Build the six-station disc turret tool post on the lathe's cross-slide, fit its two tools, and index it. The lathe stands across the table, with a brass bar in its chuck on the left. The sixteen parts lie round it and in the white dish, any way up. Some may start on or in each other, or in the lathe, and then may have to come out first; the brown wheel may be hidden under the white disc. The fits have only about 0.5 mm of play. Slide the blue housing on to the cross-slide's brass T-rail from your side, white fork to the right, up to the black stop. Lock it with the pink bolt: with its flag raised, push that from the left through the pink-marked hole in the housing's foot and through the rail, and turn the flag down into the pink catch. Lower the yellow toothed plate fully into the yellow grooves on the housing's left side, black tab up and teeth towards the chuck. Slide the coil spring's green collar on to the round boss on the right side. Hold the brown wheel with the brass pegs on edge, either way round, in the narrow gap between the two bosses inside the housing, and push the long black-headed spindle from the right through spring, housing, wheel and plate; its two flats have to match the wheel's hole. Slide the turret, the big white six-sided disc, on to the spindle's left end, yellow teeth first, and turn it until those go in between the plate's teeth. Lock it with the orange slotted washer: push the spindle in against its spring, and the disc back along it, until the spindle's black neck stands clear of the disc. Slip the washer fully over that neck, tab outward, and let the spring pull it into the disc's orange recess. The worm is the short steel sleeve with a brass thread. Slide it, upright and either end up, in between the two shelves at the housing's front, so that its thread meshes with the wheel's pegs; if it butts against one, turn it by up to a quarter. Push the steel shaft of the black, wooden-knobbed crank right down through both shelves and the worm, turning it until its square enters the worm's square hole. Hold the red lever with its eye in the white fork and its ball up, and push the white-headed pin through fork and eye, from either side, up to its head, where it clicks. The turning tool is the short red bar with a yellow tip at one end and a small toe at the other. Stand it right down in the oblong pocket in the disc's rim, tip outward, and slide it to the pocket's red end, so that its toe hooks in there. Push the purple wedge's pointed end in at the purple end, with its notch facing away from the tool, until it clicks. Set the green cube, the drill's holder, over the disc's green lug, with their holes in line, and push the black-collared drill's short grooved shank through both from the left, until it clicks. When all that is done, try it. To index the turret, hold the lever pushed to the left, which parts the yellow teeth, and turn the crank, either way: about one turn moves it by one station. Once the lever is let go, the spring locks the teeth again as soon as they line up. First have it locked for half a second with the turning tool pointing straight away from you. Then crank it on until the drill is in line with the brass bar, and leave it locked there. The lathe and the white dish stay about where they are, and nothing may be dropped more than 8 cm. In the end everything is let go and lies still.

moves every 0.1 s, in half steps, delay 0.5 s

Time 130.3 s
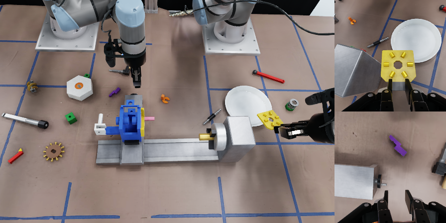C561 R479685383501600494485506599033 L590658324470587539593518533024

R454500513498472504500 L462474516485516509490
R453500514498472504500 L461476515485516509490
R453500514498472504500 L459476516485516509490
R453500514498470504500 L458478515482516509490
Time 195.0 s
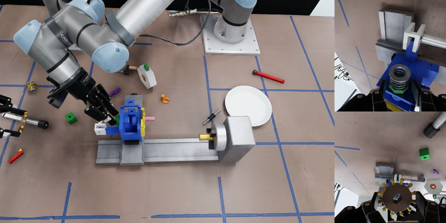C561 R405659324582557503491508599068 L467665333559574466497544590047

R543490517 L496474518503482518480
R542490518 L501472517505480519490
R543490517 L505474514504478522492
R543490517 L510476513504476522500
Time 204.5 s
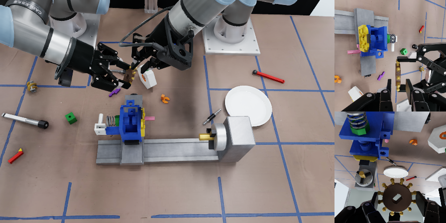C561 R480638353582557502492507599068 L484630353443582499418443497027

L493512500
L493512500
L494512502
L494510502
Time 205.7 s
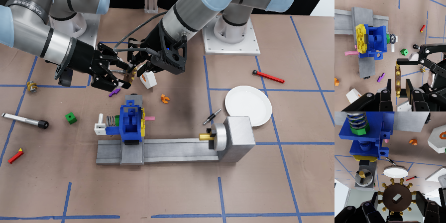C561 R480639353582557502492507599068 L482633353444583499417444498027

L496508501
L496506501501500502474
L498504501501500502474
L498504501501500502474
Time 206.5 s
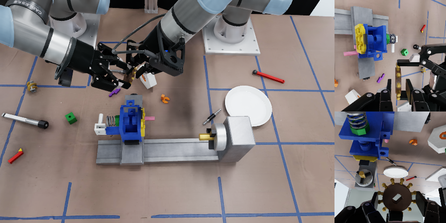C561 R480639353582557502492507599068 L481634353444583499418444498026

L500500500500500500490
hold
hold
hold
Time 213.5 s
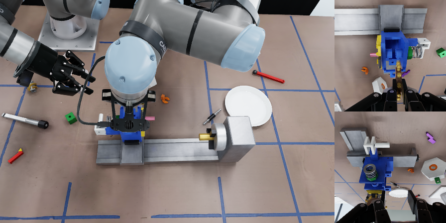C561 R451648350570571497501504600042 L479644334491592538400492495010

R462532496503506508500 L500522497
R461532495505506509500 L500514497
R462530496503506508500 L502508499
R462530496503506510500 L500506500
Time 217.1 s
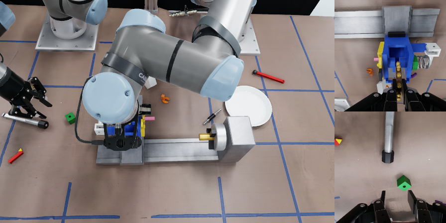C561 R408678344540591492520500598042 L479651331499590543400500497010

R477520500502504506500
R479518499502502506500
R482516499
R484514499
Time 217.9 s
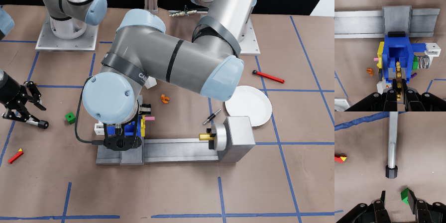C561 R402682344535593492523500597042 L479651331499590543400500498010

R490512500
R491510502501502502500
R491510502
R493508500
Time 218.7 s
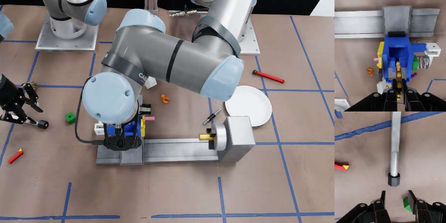C561 R399684343533594492524500597042 L479651331499590543400500498010

R496508501
R494508499
R494508499501502502500
R494508499
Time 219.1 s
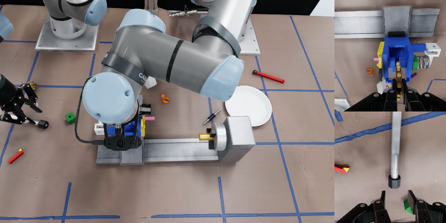C561 R398685343532594492524500597042 L479651331499590543400500498010

R494508499
R496506501
R497504500
R498504501
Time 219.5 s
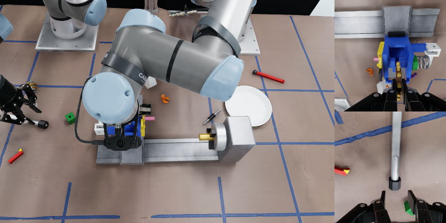C561 R397686343532594492525500597042 L479651331499590543400500498010

hold
hold
R503512500 L500504500
R507520500 L500506500
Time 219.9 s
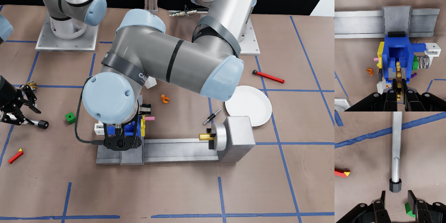C561 R397686343531595492525500597042 L479651331499590543400500498010

R510528500 L500508500
R512530499 L500510500
R512528499 L500508500
R512526499 L500508500
R510524497 L500508500
R509524498 L500508500
R509522498 L500506500
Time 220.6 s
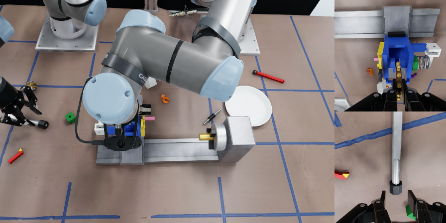C561 R397689343531595492526500597042 L479651331499590543400500498010

R509520498 L500506500
R509518498 L499506498
R507516500 L499506498
R507514500 L499504498
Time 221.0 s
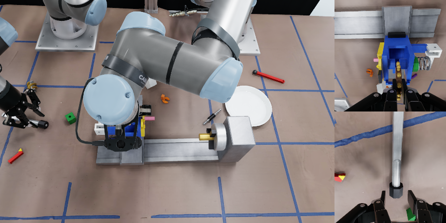C561 R398692343531595492526500597042 L479652331499590543400500498010

R507512500 L500506500
R507510500 L500506500
R506510501 L500506500
R506510501 L500506500
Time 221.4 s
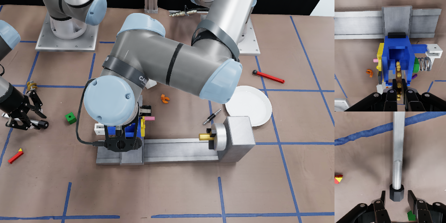C561 R399694342531595492526500597042 L479653331499590543400500498010

R504508499 L500506500
R504508499 L500508500
R504508499 L500508500
R504506499500500500460 L500508500
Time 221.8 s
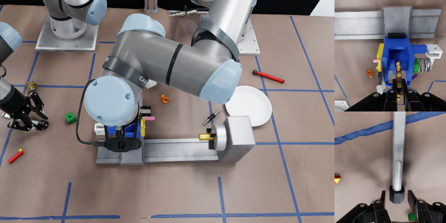C561 R399696342531595492526500597042 L479653331499591542400500498010

R504504499500500500460 L500506500
R503502500500500500460 L500506500
L500506500
R503500500500498500464 L500506500
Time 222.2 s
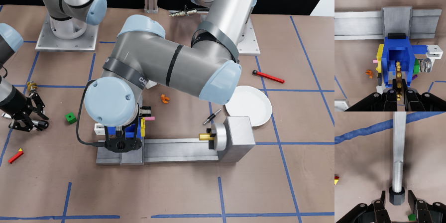C561 R399697342531595492526500597042 L479654331499591542400500498010

R503500500500498500473 L500506500
R503500500500498500473 L500508500
R501500502500500500473 L500506500
L500504500
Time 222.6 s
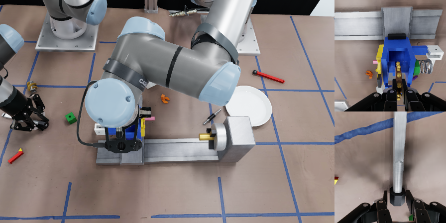C561 R400697342531595492526500597027 L479655331499591543400500498010

hold
hold
hold
hold
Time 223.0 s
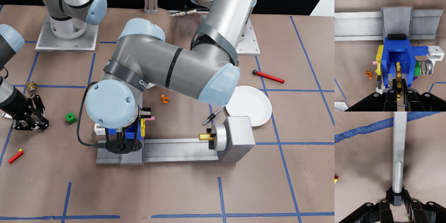C561 R400697342531595492525500597027 L479656331499591543400500498010

R500488500 L500506500
R500476500 L500512500
R500464500 L500518500
R499456498 L500520500
R499452496499512498490 L500524500
R501450494499522496490 L500528500
R502452493499528496490 L500528500
R505460491500538493490 L500528500
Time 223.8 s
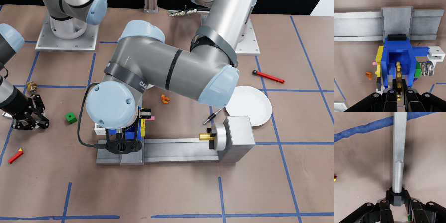C561 R400696343531595492525500597027 L479657331499590543400500498010

R507468490500548490490 L500526500
R507474490500556487490 L500522500
R507476487499562486490 L500518500
R507478487499564486490 L500512500
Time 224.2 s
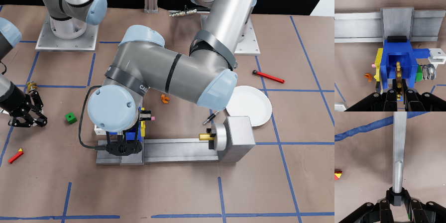C561 R400691342532594490530500595027 L479660331499590543400500498010

R507478487499564486490 L500508500
R507478487499566486490 L500504500
R507478487499566486490
R509478488499566486490
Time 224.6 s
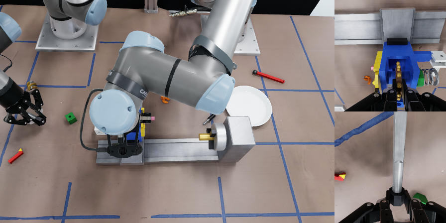C561 R401687341533593484549497587027 L479663331499590543400500498010

R509478488499566486490
R509480488498566484490
R509480488498566484490
R509480488498566484490
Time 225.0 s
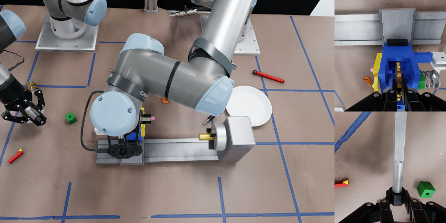C561 R402685340533591475570494571027 L479664331499590543400500498010

R509478488499566486490
R507478487499566486490
R507478487499566486490
R507478487499566486490
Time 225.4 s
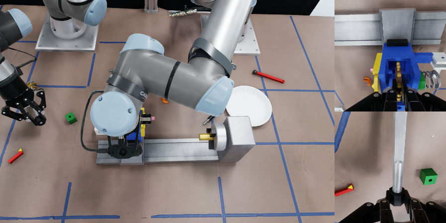C561 R403683339530589466587489549027 L479664331499590543400500498010

R509480488499566486490
R509480488499566486490
R509480488499566486490
R507480490499566486490
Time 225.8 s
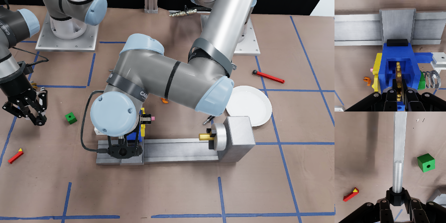C561 R404681337525587458596483523027 L479664331499590543400500498010

R507478490498566484490
R507478490496566485490
R507478490496566485490
R507478490497566487490
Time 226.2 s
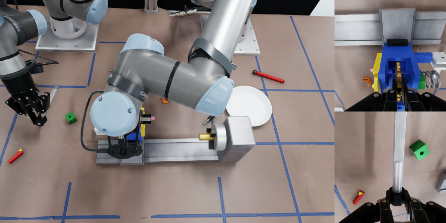C561 R406679336518586453597478496027 L479664331499590543400500498010

R507480490499566486490
R507480490499566486490
R507480487499566486490
R507480487499566486490
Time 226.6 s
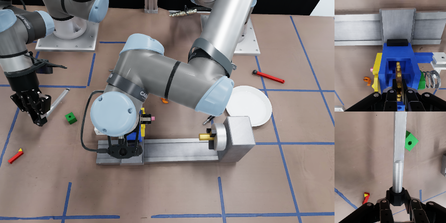C561 R407677335509585448591472470027 L479664331499590543400500498010

R507480487499566486490
R506480488499566486490
R507480490499566486490
R507480490499566486490
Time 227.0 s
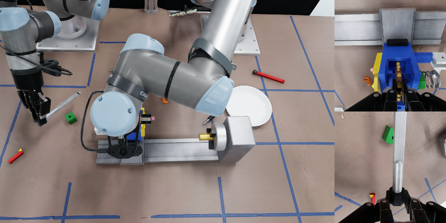C561 R408675334500585447577467446027 L479664331499590543400500498010

R507480490499566486490
R507480490499566486490
R507480490499566486490
R510482490497560487490
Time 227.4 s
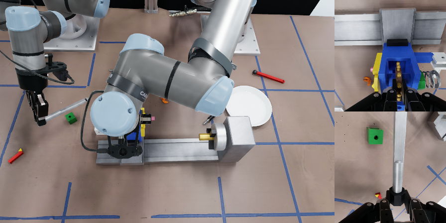C561 R408672333490585448558462427027 L479664331499590543400500498010

R511484491499554488490
R514486492497548490490
R511488494498536491490
R512492496498524494490
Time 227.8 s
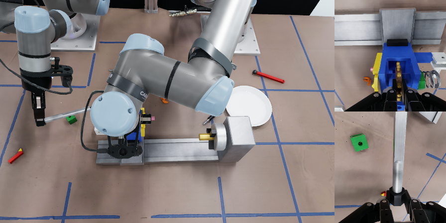C561 R409670331482586452533460415027 L479664331499590543400500498010

R513494497499516496490
R513496497499508498490
R513496497
R512496499
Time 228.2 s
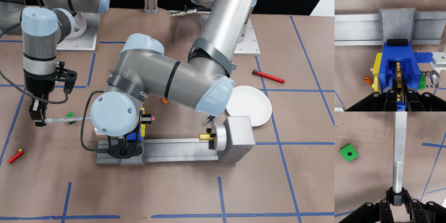C561 R411669331476587457511458410027 L479664331499590543400500498010

R510496497500502500490
R509496498
R509498498
R509498498
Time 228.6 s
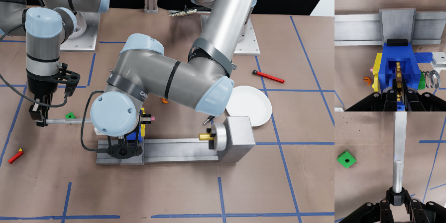C561 R412668331475587458505458410027 L479664331499590543400500498010

R509498498
R509498498500502500490
R509498498
R509498498
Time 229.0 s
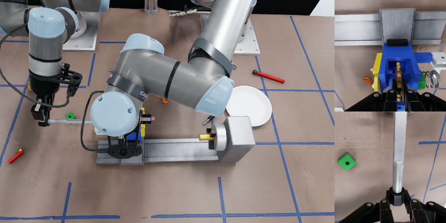C561 R414668331474587458505458409027 L479664331499590543400500498010

R509498498
R508496497
R506496498
R506496498499502498490
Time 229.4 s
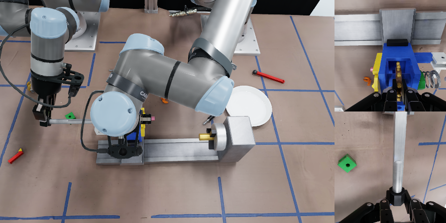C561 R415668331474587458504458409027 L479664331499590543400500498010

R504498499
hold
hold
hold
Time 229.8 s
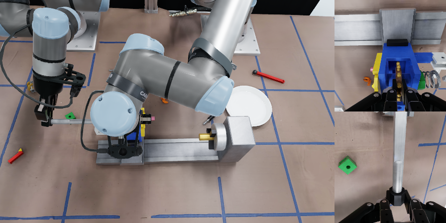C561 R416668331474587458504458409027 L479664331499590543400500498010

hold
hold
hold
hold
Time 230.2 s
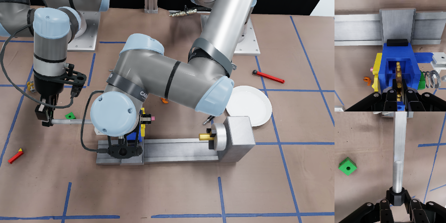C561 R416668331474587458503458409027 L479664331499590543400500498010

R503498498500498497490
R507500500501498494490
R514500499
R518500501
R523500500
R526498500
R524500502
R522500503
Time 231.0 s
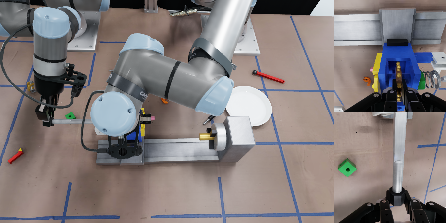C561 R417668330476588458503458409027 L479664331499590543400500498010

R521502501
R521502501
R518502501
R516502501
